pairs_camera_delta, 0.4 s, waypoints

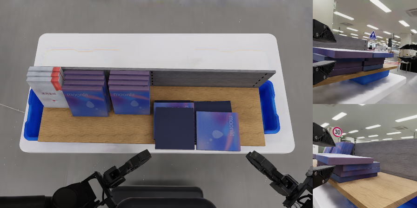R 338 183 811, -69 -67 27, 8 30 95, 38. L -34 182 819, 83 -53 19, 3 38 92, 37. Camera 1002, 0 -30 -95

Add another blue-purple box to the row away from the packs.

R: position x=-6 y=+8 z=+12 rotation rx=+0.2 ry=-4.1 rz=+1.4 grip=-1 | L: position x=+3 y=+9 z=+9 rotation rx=+3.9 ry=-1.8 rz=+1.0 grip=+1
